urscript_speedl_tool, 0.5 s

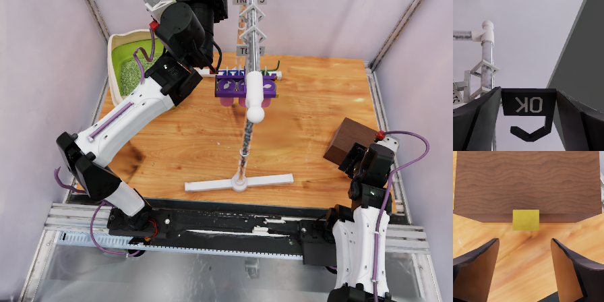R 429 801 363, 42 56 71, 86 1 -51, 60. L -14 338 585, 0 -29 96, -17 -94 -28, 68. Camera 921, 1 89 46, 100 -1 0

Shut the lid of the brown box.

speedl(in_tool([0.018, -0.006, -0.017, 0.03, 0.08, 0.01]), a=5) # right
rq_move(81) # right
speedl(in_tool([0.000, 0.000, 0.000, 0.00, 0.00, 0.00]), a=5) # left
rq_move(105) # left
